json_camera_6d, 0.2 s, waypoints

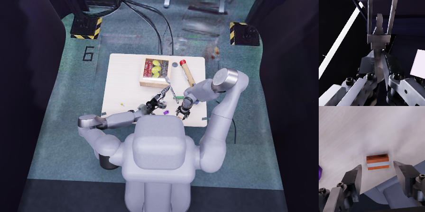R 154 86 1387, -15 51 85, 83 53 -17, 48. L 61 -121 1161, 64 -64 -41, 42 -16 89, 12. Camera 1374, 0 -30 -95
{"right": {"position": [0.154, 0.086, 1.387], "rotation": [0.530, -0.684, 0.502, 0.835, 0.525, -0.165], "gripper": 0.048}, "left": {"position": [0.061, -0.121, 1.161], "rotation": [0.640, 0.750, -0.170, 0.420, -0.155, 0.894], "gripper": 0.012}}

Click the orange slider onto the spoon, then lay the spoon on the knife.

{"right": {"position": [0.154, 0.090, 1.392], "rotation": [0.529, -0.684, 0.502, 0.836, 0.523, -0.168], "gripper": 0.049}, "left": {"position": [0.061, -0.121, 1.161], "rotation": [0.639, 0.750, -0.170, 0.420, -0.155, 0.894], "gripper": 0.000}}
